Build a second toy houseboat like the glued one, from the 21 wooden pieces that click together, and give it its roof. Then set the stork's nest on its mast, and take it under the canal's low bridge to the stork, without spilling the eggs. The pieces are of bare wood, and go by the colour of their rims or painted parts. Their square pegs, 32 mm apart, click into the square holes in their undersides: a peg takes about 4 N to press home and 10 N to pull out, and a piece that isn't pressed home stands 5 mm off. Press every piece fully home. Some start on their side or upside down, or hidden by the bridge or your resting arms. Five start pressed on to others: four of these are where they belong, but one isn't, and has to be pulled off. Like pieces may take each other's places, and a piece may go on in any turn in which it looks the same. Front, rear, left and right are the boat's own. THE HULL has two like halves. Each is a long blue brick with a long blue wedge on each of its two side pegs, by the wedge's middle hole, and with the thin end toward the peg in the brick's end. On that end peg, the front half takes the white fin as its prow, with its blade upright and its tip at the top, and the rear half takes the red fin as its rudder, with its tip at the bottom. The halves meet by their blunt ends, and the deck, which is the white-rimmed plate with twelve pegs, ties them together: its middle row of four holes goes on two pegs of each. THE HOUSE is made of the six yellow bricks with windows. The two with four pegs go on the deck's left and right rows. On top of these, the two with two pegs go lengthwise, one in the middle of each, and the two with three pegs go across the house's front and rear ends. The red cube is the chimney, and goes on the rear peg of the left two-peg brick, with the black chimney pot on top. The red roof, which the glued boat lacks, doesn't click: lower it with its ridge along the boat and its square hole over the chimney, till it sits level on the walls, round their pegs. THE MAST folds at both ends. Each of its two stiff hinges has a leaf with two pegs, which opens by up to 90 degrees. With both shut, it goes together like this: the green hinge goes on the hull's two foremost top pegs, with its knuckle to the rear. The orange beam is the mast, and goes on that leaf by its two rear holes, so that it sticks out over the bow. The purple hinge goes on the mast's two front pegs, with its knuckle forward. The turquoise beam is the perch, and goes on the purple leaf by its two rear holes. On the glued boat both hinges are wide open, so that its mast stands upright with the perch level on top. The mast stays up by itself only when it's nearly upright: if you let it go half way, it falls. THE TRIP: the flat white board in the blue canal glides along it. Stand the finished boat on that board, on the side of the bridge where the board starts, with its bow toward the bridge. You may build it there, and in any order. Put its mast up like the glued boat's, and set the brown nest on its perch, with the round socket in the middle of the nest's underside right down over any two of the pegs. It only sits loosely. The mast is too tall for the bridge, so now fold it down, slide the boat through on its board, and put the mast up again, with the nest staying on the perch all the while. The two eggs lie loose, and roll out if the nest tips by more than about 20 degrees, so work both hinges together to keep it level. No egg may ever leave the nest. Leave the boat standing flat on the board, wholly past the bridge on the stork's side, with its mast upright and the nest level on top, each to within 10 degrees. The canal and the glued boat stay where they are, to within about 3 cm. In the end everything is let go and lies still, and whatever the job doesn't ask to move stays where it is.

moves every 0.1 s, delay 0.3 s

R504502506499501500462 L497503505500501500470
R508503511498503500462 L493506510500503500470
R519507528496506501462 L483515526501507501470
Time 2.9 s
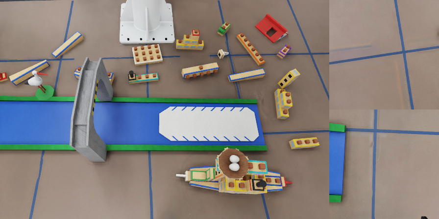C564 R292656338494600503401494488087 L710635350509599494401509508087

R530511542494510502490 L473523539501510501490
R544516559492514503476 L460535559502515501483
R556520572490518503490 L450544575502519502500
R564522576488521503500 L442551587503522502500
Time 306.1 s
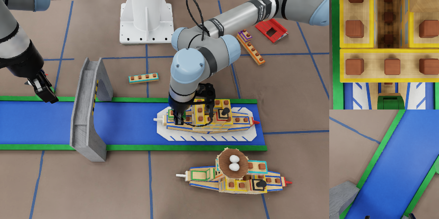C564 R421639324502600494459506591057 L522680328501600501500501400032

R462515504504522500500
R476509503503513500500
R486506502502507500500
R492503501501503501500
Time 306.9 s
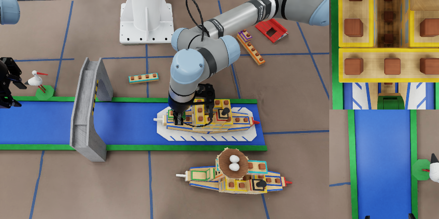C564 R401646325502600500499500600057 L522680328501600501500501400032

R499502501
R499501501
R499501501
R499501501
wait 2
L499504501
L499508501499500501490
L499510501
L499512501
L501511501
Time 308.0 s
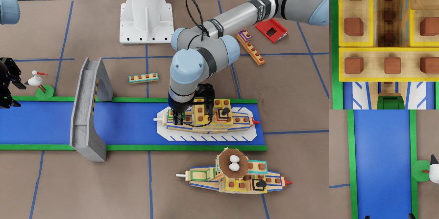C564 R400646325501600500499500600057 L521680328501600501500501400032

L501509501
L501507501
L502505500
L502503500
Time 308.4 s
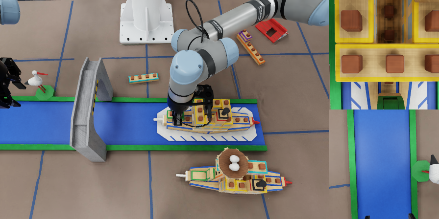C564 R400646325501600501499499600057 L521682328500600500500500400032

L502502500
L502502501
L502502501
L502502501
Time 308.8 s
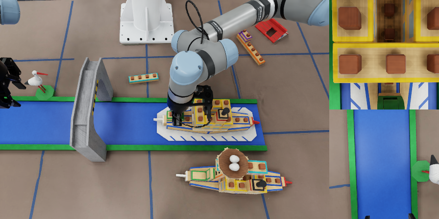C564 R400646325501600501499499600057 L521683328499600500500500400032

L502502501
L502502501
L502502501
L502502501
L502502501
L502502501
L503502501
L503502501
L504502501
L504502501
L505502501
L505502501
L504501501
hold
L499499500
L497500499
L496500499
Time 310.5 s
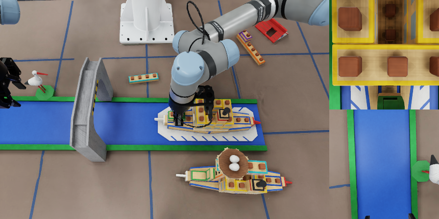C564 R400646325501600501499499600057 L522684328500600500500500400032

L496500499
L496499499
L497499499
L497499499
L498499499
L498499500
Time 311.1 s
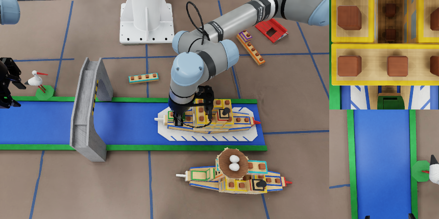C564 R400646325501600501499499600057 L522684328500600500500500400032

L498498500
L498498500
L498498500
L498498500
L498498500
L498499500
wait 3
L500501500
L501502500
L502504500
L503507501
L503508501
L504510501
L504509501
L504508501
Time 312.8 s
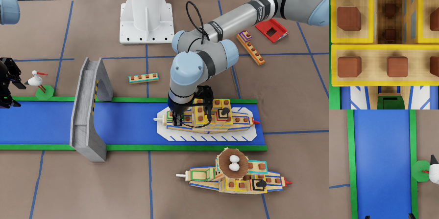C564 R400646325501600501499499600057 L521684328499600500500500400032

L504507501
L504505501
L504504501
L504503500
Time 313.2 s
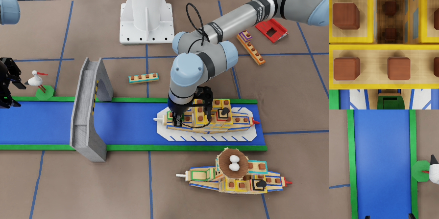C564 R400646325501600501499499600057 L521685328499600500500500400032

L504503500
L504503500
L504503501
L504503501
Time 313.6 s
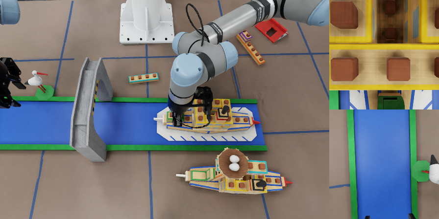C564 R400646325501600501499499600057 L521686328499600500500500400032

L504503501
L504503501
L504503501
L504503500
L504503500
L504503500500500500526
L504503501500500500526
L504503501500500500526
L504503501501500500526
L503503500501500499520
L502502500500500500506
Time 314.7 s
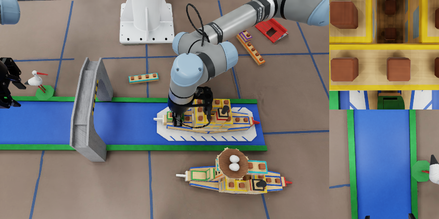C564 R400646325501600501499499600057 L521686328499600500500500400035

L503496500
L502489499
L502475500
L503462500
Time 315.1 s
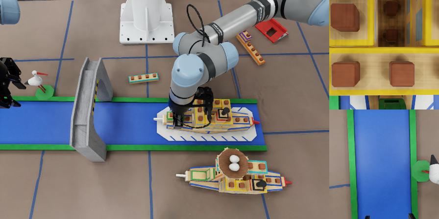C564 R400646325501600501499499600057 L522686329499600500500500400058

L498460508500499499500
L493461517501498499500
L485471530501496499500
L478480539500495499500
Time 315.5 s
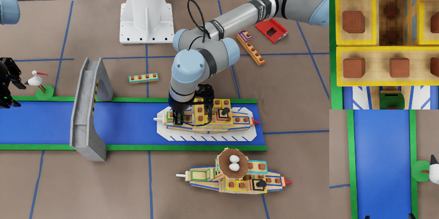C564 R400646325501600501499499600057 L521681329499600500500500400058

L467489556500494500500
L459495569500493500500
L453498581500492499500
L449500590500491499500
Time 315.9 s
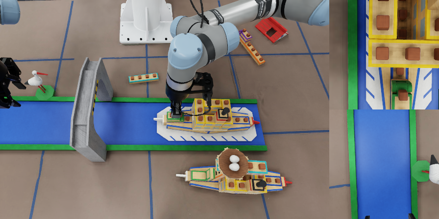C564 R400646325501600501499499600057 L518674335499600500502500400058

L447504593500491499500
L446506594500490499500
L452517582500492499500
L460528570500493500500
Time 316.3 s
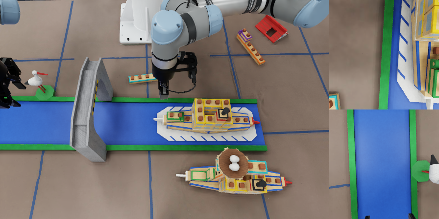C564 R400646325501600501499499600057 L506673353500600500508500400058

L471531551500495500500
L480530535500496500500
L489523521
L495516511
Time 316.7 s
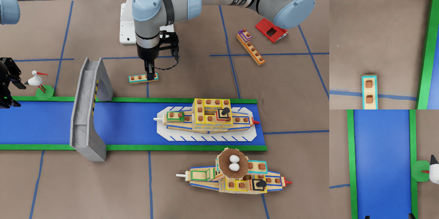C564 R400646325501600501499499600057 L494676373500600500515500401058

L498510506
L500506502
L501504501
L502502500
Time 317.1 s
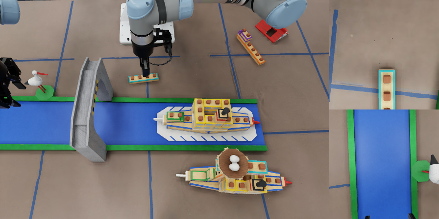C564 R400646325501600501499499600057 L490682379500600500518500402058

L502502500
L502502499
L502502499
L502502499
L502502499
L502502499
L502501499
L502501499
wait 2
L505505500
L509510501
L516521502
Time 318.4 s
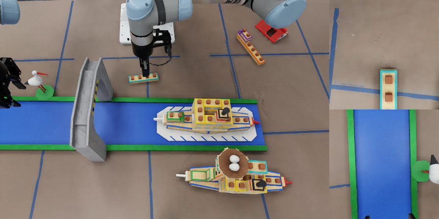C564 R400646325501600501499499600057 L490683380500600500518500402058

L522531503
L519537504
L515540504
L509535503
L505529502
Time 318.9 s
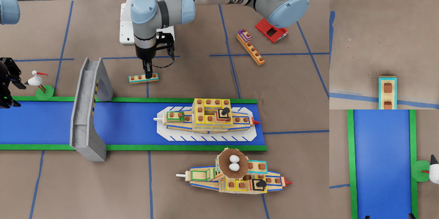C564 R400646325501600501499499600057 L493687380500600500518500402058

L502520502
L501512501
L500507501
L499503501
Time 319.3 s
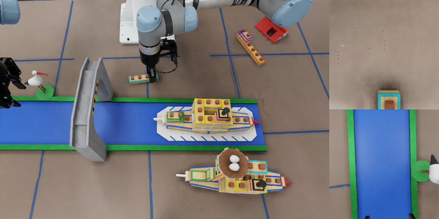C564 R400646325501600501499499600057 L496696381500600500518500402058

L499501501
hold
hold
hold
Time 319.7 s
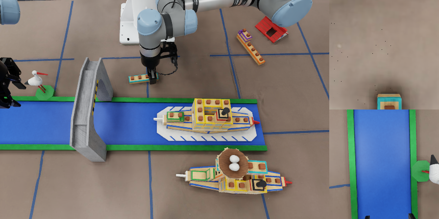C564 R400646325501600501499499600057 L496698381500600500518500402058

hold
L499500501500500500460
L499500501500500500460
L500500501500500500460
hold
L500500500500500500460
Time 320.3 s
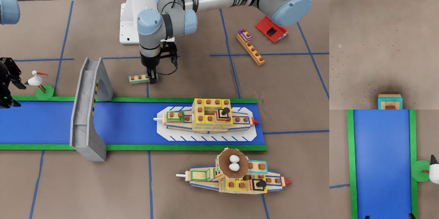C564 R400646325501600501499499600057 L496698381500600500518500402058

L500500500500500500468
L500500500500500500468
L500500500500500500468
hold
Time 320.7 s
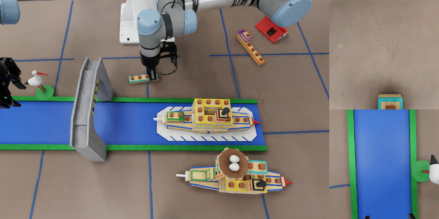C564 R400646325501600501499499600057 L496698381500600500518500402032

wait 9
L500495500
L500491500
L500480500
L499470500
L500468499
L499470498
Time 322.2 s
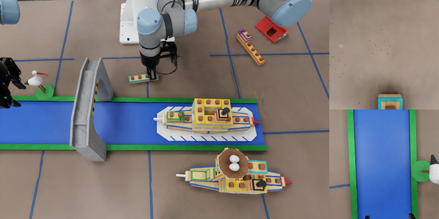C564 R400646325501600501499499600057 L496697381501600500518500402032

L499478498
L500485498
L500491498
L500495499
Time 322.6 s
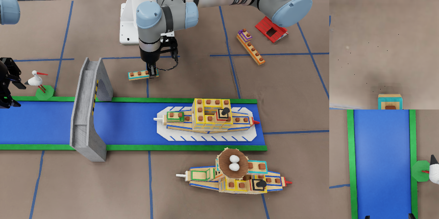C564 R400646325501600501499499600057 L496690381501600500518500402032

L500497499
L499498499
L500498499
L500498499
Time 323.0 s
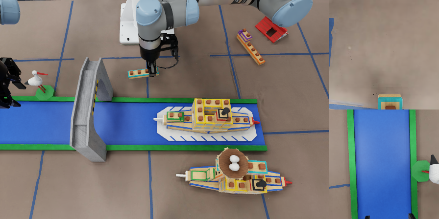C564 R400646325501600501499499600057 L496689381501600500518500402032

L500498499
L500498499
L500498499
L500499499
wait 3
L505499502500502500490
L511498505500504500490
L528496514500510500490
L543495522500514500490
L565492534500522500490
L582490543500527500490
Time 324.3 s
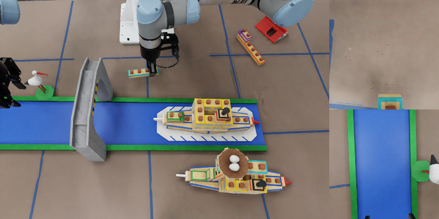C564 R400646325501600501499499600057 L498687382500600500516500401032

L597487551500532500490
L606485555500535500490
L611484558500537500490
L613483559500538500490
